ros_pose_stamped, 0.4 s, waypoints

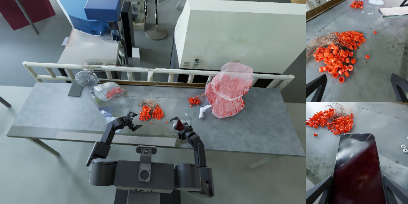R 425 -229 73, 70 47 -54, 54 -84 -2, 79. L 467 106 91, 44 -77 -47, -87 -49 -3, 99. Camera -156 -38 1316, 55 3 -84, 7 -100 1
right_pose: {position: {x: 0.4254, y: -0.2290, z: 0.0733}, orientation: {x: -0.844, y: -0.243, z: -0.456, w: 0.145}}
right_gripper: {position: 0.0787}
left_pose: {position: {x: 0.4672, y: 0.1062, z: 0.0907}, orientation: {x: 0.735, y: -0.439, z: 0.451, w: 0.252}}
left_gripper: {position: 0.0994}

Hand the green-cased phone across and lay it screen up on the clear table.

right_pose: {position: {x: 0.4536, y: -0.1821, z: 0.0747}, orientation: {x: -0.766, y: -0.432, z: -0.415, w: 0.234}}
right_gripper: {position: 0.0681}
left_pose: {position: {x: 0.4800, y: 0.0768, z: 0.0919}, orientation: {x: 0.668, y: -0.560, z: 0.379, w: 0.309}}
